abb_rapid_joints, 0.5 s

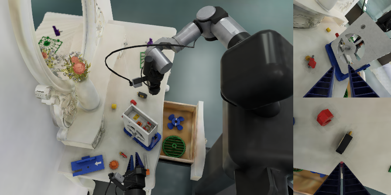R joints -42 -70 53 -103 -66 68 -65, 348 -308 39, 14 5 -99, 33 -94 1, 7. L joints -50 50 -88 -63 20 -55 10, 377 52 91, 23 -96 -14, -64 -26 73, 31. Camera 280 334 1124, 7 -49 -87, -99 -14 0
T_ROB_R: MoveAbsJ [-42.1,-69.5,52.8,-103.2,-66.1,67.6,-65.5], vmax, fine, tool0;
T_ROB_R: g_MoveTo 6.7;
T_ROB_L: MoveAbsJ [-49.6,50.3,-87.7,-63.3,20.0,-54.7,9.7], vmax, fine, tool0;
T_ROB_L: g_MoveTo 31.4;

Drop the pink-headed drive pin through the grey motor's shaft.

T_ROB_R: MoveAbsJ [-27.4,-82.4,47.9,-119.0,-61.5,42.9,-67.2], vmax, fine, tool0;
T_ROB_R: g_MoveTo 0.0;
T_ROB_L: g_MoveTo 31.8;
